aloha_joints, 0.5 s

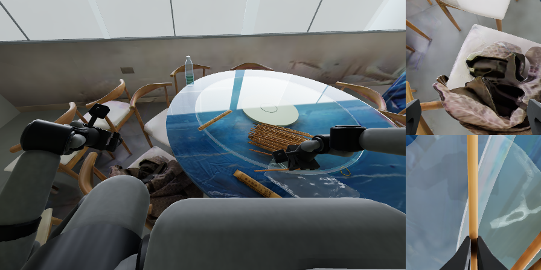R joints -60 82 -85 -119 -4 24 -49, 352 -304 52, 0 1 -100, 100 5 0, 5. L joints 31 53 62 -146 35 77 -35, 419 420 164, 65 4 -76, -18 -96 -21, 89. Torso joints 589. Base. Camera 61 60 549, 70 0 -72, 0 -100 0
[0.539, 0.933, 1.080, -2.548, 0.609, 1.352, -0.614, 0.99, -1.048, 1.433, -1.476, -2.081, -0.077, 0.427, -0.862, 0.06, 0.589, 0.000, 0.000, 0.000]

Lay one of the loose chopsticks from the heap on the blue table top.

[0.539, 0.933, 1.080, -2.548, 0.609, 1.352, -0.614, 0.99, -1.082, 1.459, -1.476, -2.107, -0.077, 0.427, -0.884, 0.00, 0.589, 0.000, 0.000, 0.000]
